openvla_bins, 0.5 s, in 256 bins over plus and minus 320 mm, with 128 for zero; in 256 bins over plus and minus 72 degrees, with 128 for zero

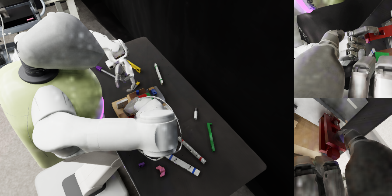R -78 109 1089, -3 57 82, 48 73 -49, 22, tips -40 -77 198, -37 -106 197, -20 -74 103, 1 -77 96, 20 -84 87. L -124 -51 1084, -28 92 -27, 81 38 45, 45, tips -49 66 202, -47 120 202, -20 74 102, 0 76 96, 18 82 86. Camera 1023, 0 -60 -80

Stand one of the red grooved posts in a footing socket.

128 128 128 128 128 128 76 128 129 128 128 127 128 128 128 128 128 128 128 128 128 128 128 128 128 128 128 128 129 128 128 128 128 128 128 128 128 128 128 128 128 128 128 128
